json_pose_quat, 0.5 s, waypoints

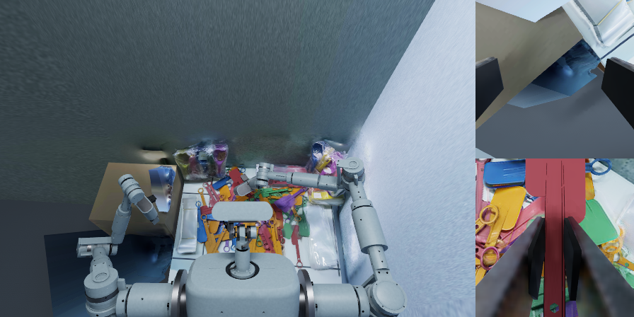R 574 -8 100, 40 24 -88, 52 -85 0, 15. L 370 403 240, -2 1 -100, -71 -71 0, 88. Camera -81 -2 1433, 52 2 -85, 0 -100 -1
{"right": {"position": [0.574, -0.008, 0.100], "rotation": [0.066, -0.934, -0.262, -0.232], "gripper": 0.015}, "left": {"position": [0.370, 0.403, 0.240], "rotation": [0.001, -0.924, 0.382, 0.009], "gripper": 0.088}}

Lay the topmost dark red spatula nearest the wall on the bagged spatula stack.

{"right": {"position": [0.584, -0.074, 0.100], "rotation": [-0.009, -0.970, 0.026, -0.240], "gripper": 0.000}, "left": {"position": [0.371, 0.404, 0.242]}}
